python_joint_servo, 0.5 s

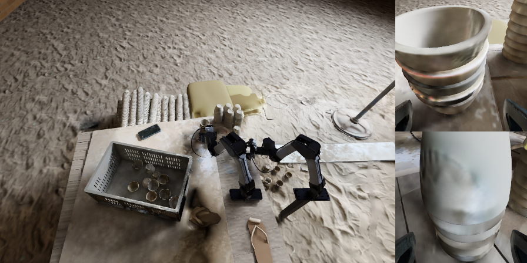R joints 42 126 50 53 -27 -10, 319 182 25, 31 89 -34, 94 -33 -1, 89. L joints 34 124 52 51 24 11, 466 441 42, 94 14 -32, 13 -99 -4, 86. Camera -426 542 1255, 59 -2 -81, -2 -100 2
right.servo_j([0.738, 2.191, 0.873, 0.925, -0.470, -0.178])
right.gripper.move(0.089)
left.servo_j([0.592, 2.169, 0.915, 0.896, 0.424, 0.193])
left.gripper.move(0.086)

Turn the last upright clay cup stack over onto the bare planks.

right.servo_j([0.660, 1.957, 0.747, 0.787, -0.575, 0.000])
right.gripper.move(0.090)
left.servo_j([0.568, 2.255, 1.033, 0.917, 0.372, 0.108])
left.gripper.move(0.085)
